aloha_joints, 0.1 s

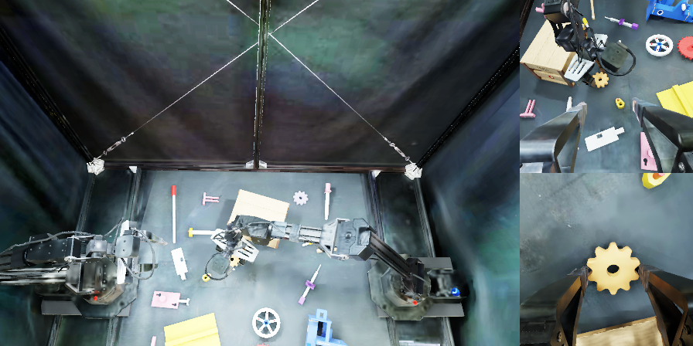R joints -15 43 -24 16 67 -80, 87 75 19, -22 13 -97, 49 87 1, 50. L joints 8 -65 54 -1 44 8, 36 248 263, 9 -83 -55, -99 -5 -9, 46. Camera -214 21 1231, 45 -3 -89, 0 -100 3
[0.147, -1.133, 0.937, -0.017, 0.777, 0.146, 0.78, -0.258, 0.746, -0.423, 0.273, 1.165, -1.401, 0.85]

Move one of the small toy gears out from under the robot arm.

[0.147, -1.133, 0.937, -0.017, 0.777, 0.146, 0.76, -0.254, 0.745, -0.406, 0.275, 1.152, -1.409, 1.00]
